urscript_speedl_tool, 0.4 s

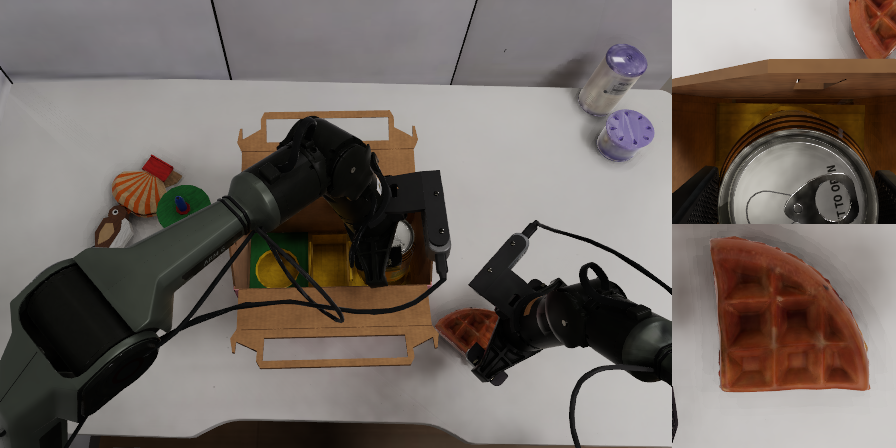R 228 789 185, -12 99 12, 70 0 72, 94. L 74 691 284, 35 94 1, 3 0 -100, 64. Camera 863, 1 91 40, 100 -1 0

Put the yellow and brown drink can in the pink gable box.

speedl(in_tool([0.000, 0.000, 0.000, 0.00, 0.00, 0.00]), a=5) # right
rq_move(13) # right
speedl(in_tool([-0.011, 0.000, 0.022, 0.00, 0.00, 0.00]), a=5) # left
rq_move(119) # left
